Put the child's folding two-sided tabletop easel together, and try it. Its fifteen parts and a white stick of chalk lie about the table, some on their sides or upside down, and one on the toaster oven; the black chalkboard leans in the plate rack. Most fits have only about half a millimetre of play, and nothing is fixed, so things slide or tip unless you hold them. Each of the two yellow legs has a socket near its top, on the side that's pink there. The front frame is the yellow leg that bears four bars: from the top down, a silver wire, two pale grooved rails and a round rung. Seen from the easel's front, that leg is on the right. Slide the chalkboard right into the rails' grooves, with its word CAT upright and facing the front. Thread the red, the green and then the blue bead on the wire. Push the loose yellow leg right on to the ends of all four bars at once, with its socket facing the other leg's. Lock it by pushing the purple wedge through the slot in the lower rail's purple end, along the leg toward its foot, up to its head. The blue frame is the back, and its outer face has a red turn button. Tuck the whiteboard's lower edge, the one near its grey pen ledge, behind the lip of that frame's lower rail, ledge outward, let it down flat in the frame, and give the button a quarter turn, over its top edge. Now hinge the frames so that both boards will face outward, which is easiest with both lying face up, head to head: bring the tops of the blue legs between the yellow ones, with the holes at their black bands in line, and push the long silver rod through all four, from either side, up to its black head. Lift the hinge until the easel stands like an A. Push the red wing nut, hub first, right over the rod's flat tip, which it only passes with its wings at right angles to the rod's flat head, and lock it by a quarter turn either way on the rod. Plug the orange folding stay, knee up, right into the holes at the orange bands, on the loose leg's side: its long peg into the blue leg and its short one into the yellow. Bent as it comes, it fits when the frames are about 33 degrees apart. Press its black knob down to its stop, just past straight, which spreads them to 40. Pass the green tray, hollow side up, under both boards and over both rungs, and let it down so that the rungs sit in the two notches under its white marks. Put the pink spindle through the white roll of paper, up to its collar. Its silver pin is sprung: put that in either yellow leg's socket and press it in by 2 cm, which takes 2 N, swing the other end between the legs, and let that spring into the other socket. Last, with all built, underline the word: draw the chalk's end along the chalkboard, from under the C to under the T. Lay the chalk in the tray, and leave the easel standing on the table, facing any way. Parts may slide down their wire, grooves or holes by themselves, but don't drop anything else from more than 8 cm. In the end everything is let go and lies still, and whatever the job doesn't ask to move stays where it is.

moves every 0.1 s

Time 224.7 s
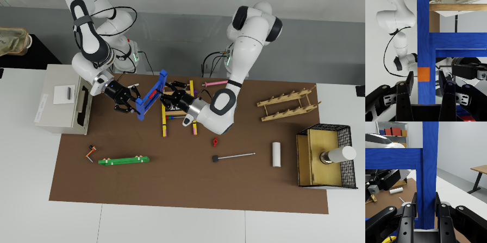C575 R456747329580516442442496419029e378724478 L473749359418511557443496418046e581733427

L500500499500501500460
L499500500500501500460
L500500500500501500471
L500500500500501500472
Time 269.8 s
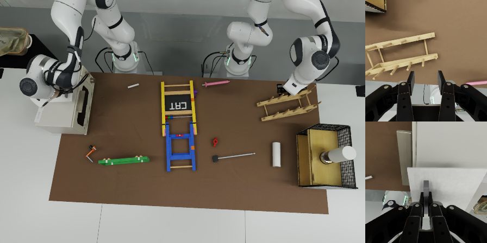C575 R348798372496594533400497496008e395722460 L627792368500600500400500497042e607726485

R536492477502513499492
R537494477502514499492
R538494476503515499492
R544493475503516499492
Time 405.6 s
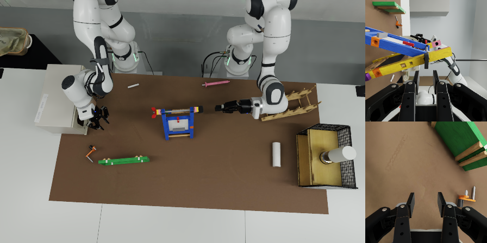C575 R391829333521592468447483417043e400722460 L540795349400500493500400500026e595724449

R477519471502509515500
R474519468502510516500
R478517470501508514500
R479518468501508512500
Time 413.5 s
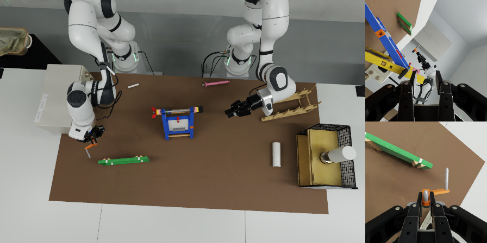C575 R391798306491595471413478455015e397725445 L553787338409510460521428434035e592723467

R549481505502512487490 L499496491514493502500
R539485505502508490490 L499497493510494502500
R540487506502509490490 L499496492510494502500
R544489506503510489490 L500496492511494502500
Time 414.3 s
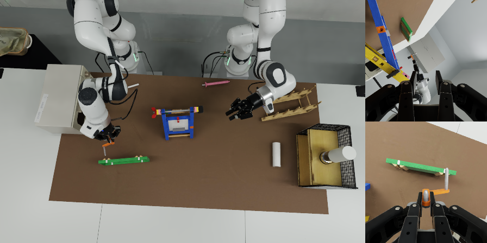C575 R413793307502596471403494476015e400725445 L554786335414519452532447422035e590723472

R551495506504511488490 L503494489513493502500
R543496506504508490490 L502495491510495501500
R544496505504508489490 L503495491510495501500
R546497504504509488490 L504495490512495501500
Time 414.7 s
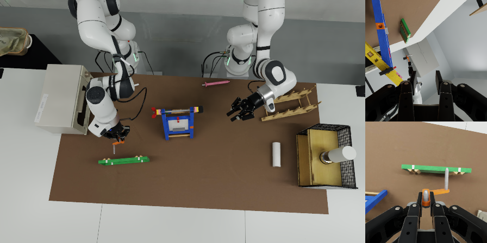C575 R425793308507595471401503486015e401725445 L555785333417522448540458418035e589723474

R552497503505510487490 L506496490514494500500
R543497502504507490490 L504497491511496499500
R545497501504508490490 L505497492511496499500
R547497501505509489490 L507497492512496499500
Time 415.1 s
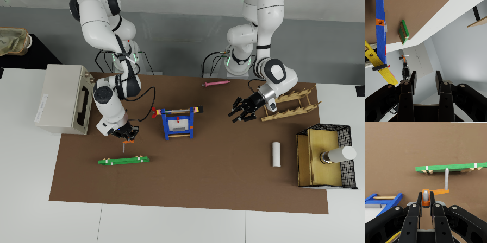C575 R437793308512595472401511497015e403726444 L557783331420527446546469417035e589723476

R553497501505510487490 L509497491514495499500
R544498501504507489490 L508498492511497499500
R545498501505508489490 L508498492511496499500
R547497500505509488490 L510499491513496499500
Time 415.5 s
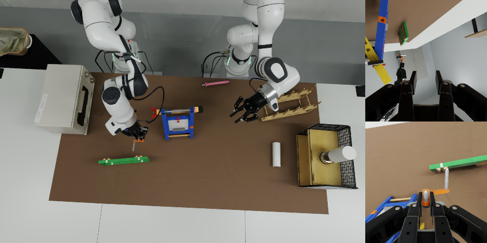C575 R448793309517595473402520508015e404726442 L559782330422532446551480416035e589723476

R553496499505510487490 L511498491514495499500
R544496499504507489490 L509498491511496499500
R546496499504508489490 L509499491511496499500
R548496499505509488490 L509501491513495499500
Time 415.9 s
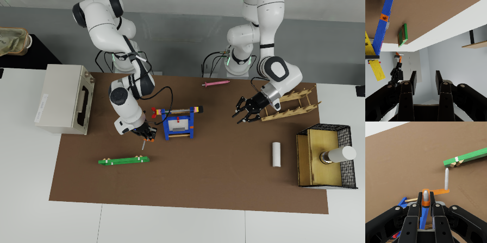C575 R460793310522594473406527518015e406727440 L561781329425537446556492417035e588724476

R554496499505510487490 L510501490515495499500
R545496499504507489490 L508501490511496499500
R546497499505508488490 L507502488511496499500
R548496499506509488490 L506505487513495499500
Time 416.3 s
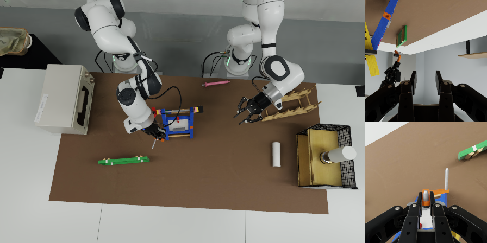C575 R472793310527592474411535529015e408729437 L563780328427543446561503420035e588724476

R553496499506510487490 L505507486515495499500
R544496499505507489490 L504506486512496499500
R546496500506507489490 L502509483512496499500
R548495500506508488490 L501511482513496499500
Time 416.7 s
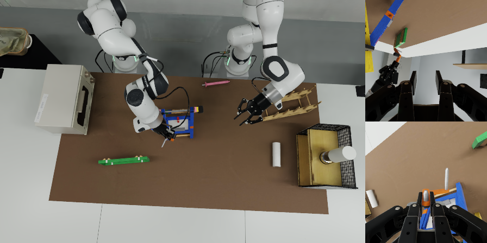C575 R484793310532591474417540539015e410730434 L563781326430548448565513425035e587723475

R554494499507510487490 L499514480515495499500
R545495500506507489490 L500512482512497499500
R546496500507507488490 L497514480511497499500
R548495499507508488490 L494516479512496500500
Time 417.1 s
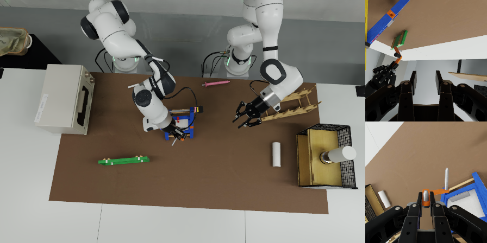C575 R496793311537589475425545549015e412733431 L562783324432554450569523431035e588723471

R553495499508510487490 L491519478513496500500
R544495499507507489490 L493516481510497499500
R546495500508507488490 L497511484506499499500
R548494499509509487490 L501508487503501498500
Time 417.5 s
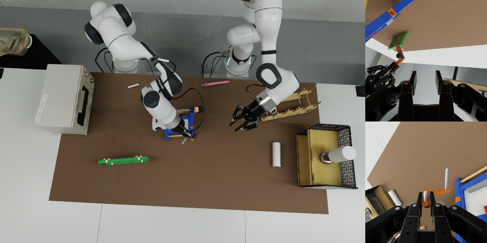C575 R508793311542587476434548558015e416736428 L559786321433557452571530436035e588723467

R551494499509510486490 L503506490502501498500
R556494500510511485490 L504506491502501498500
R557495500511511485490 L504505492
R550494499511510486490 L503505493
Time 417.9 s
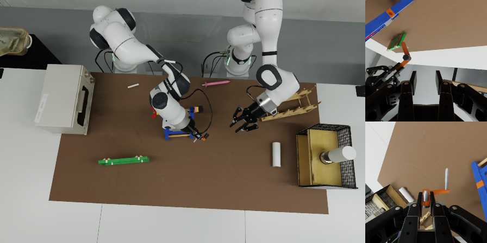C575 R522793312549584477448550569015e420739424 L559787319434558453571530437035e588723465

R545494498511510486490 L501504494
R538493497510509487490 L500502497
R533493497509508488490
R529493498508506489490
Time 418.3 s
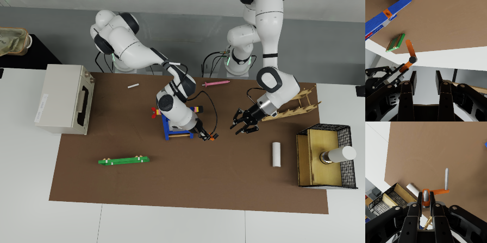C575 R531793312554581478459549577015e423743421 L560788318434559453571530437035e588723463

R524493499507505491490 L499499503
R521493499507505491490 L499499503
R519493500507505491490 L500499503
R518493500508505490490 L500499503
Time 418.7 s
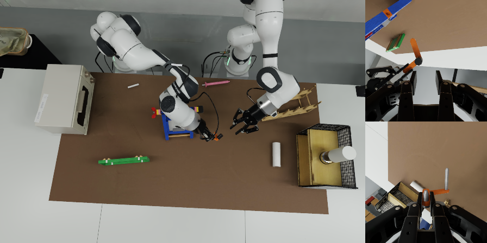C575 R536793311558579478467547582015e425745420 L560788317434559454571530436035e588723463

R517493500508505490490 L500499503
R517493500508505491490 L500499503
R516493500507504492490 L500499503
R514493501505502493490 L500499503
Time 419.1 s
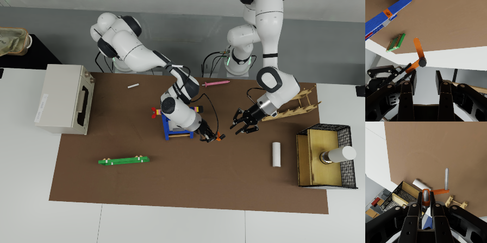C575 R538793311560577479474544586015e426746419 L560787318434559454571530436035e588723463

R511493501504501494490 L500499503
R509493501503500495490 L500500502
R507493501503499495490 L500501502
R507493501503499495490 L500502502
